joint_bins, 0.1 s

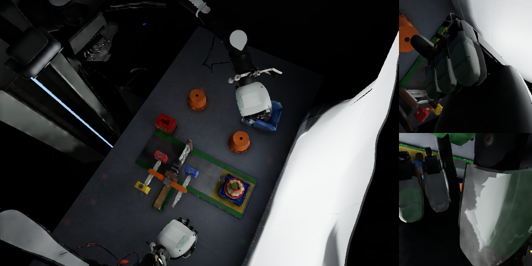R joints -30 -90 133 -89 72 -11, 534 -184 18, -25 6 -97, -25 -97 0, 71, tips 31 119 75, 33 23 82, 22 75 8, 38 73 -4, 53 71 -16. L joints 15 -56 90 100 -33 -6, 550 290 142, -4 -4 -100, 67 -74 0, 29, tips 27 -101 79, 26 -45 81, 19 -74 16, 35 -73 4, 52 -73 -8. Camera 571 -108 850, -18 32 -93, 87 49 0

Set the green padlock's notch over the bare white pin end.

128 129 127 129 128 127 231 128 129 128 128 127 128 128 128 128 128 128 128 128 128 128 128 128 128 128 128 128 92 128 128 128 128 128 128 128 128 128 128 128 128 128 128 128
